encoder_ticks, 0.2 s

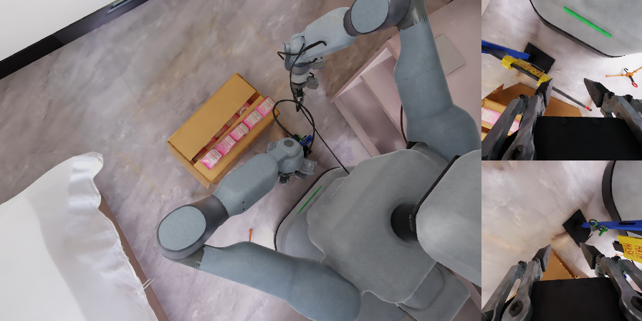R joints 45 67 -146 82 -77 23 43, 359 -291 225, -35 19 -92, -66 64 39, 59. L joints -32 -67 86 -122 -17 28 60, 202 2 324, -19 -4 -98, -43 90 4, 59. Camera 289 177 1285, 9 -10 -99, -75 -66 0
2562,2815,384,2979,1176,2305,2532,59,1685,1283,3029,662,1858,2364,2728,59

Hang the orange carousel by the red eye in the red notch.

2562,2815,384,2979,1176,2305,2532,60,1705,1335,3089,660,1765,2308,2638,60
